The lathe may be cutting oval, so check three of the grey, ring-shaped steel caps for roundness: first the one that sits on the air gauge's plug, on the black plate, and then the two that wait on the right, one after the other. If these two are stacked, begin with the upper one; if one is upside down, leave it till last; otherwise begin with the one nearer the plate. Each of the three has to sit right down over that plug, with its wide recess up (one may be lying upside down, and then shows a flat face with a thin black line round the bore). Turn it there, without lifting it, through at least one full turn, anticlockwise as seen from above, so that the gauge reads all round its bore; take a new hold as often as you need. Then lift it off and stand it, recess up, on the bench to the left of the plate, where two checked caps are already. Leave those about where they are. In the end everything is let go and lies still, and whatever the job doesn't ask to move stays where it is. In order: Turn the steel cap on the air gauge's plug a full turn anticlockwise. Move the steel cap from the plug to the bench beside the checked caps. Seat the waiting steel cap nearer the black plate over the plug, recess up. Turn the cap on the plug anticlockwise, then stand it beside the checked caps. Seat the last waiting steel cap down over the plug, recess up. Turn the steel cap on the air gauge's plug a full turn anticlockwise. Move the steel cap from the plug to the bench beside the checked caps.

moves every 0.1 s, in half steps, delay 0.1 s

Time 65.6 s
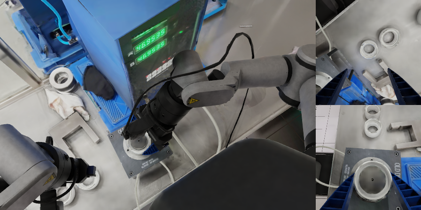C570 R485688288452582468443499582070e583628313 L444677264500600500400500496085e411586212

R503506499
R503506499
R503506499
R503504499
R503504499
R502502501499502497514
R500500500499502497511
R500454500500500500513
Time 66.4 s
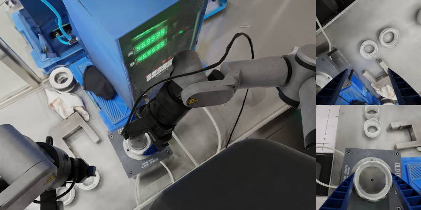C570 R485688288452582468444500583076e583627313 L444677264500600500400500496085e411586212

R500410500500498500506
R529396502
R560406500
R547450502
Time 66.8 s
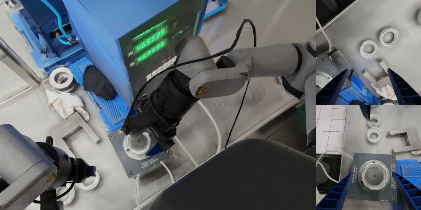C570 R489672287452581466443501582085e585621316 L444677264500600500400500496085e411586212

R516486504
hold
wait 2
R503500502500502500500e503500499
R505498503497504501500e510506494
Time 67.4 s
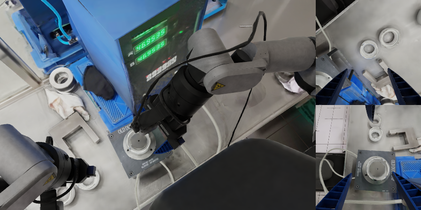C570 R493668287452582467443500582085e590617316 L444677264500600500400500496085e411586212

R507494508495508502500e518514489
R512492516493514505500e530520483
R518492522492518507500e543524474
R526492526493522505500e549526466
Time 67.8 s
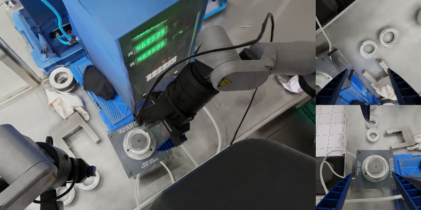C570 R494666289448579468449502586085e595620313 L444677264500600500400500496085e411586212

R536492534493524505500e554524462
R544496544493526505500e561520454
R557500549493530501500e565516447
R568502550497532498500e565510442
